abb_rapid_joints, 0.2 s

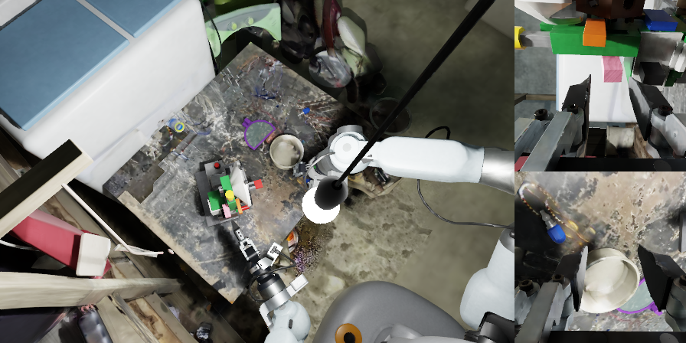R joints -86 -54 42 95 34 13 -46, 538 -322 138, 30 5 -95, 80 53 28, 41. L joints 122 78 -68 -109 -61 29 -62, 621 -81 192, 90 -44 -1, -1 -1 -100, 31. Camera 483 17 1099, 17 -28 -94, -85 -53 0
T_ROB_R: MoveAbsJ [-86.1,-54.2,41.8,95.5,33.9,12.8,-45.9], vmax, fine, tool0;
T_ROB_R: g_MoveTo 41.3;
T_ROB_L: MoveAbsJ [122.3,78.5,-68.1,-108.8,-60.7,29.2,-61.8], vmax, fine, tool0;
T_ROB_L: g_MoveTo 30.7;

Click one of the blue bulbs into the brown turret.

T_ROB_R: MoveAbsJ [-85.7,-55.9,40.0,100.5,25.9,11.2,-42.3], vmax, fine, tool0;
T_ROB_R: g_MoveTo 41.7;
T_ROB_L: g_MoveTo 30.8;
